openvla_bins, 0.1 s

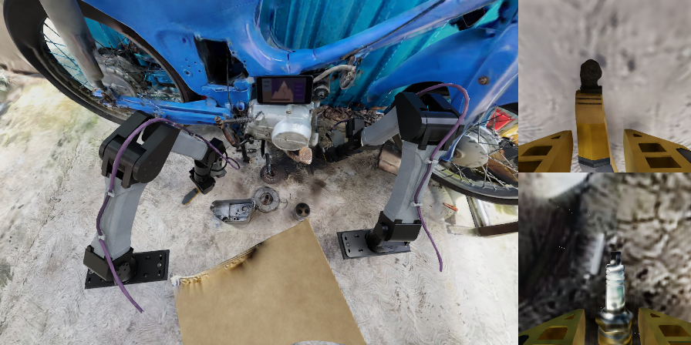R 326 -79 932, -18 10 98, 91 -35 20, 30. L -232 57 836, -25 50 83, 66 72 -24, 29. Camera 810, 5 -42 -91

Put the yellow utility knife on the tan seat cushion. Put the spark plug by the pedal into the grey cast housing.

127 128 128 128 124 128 0 128 128 128 128 128 128 0
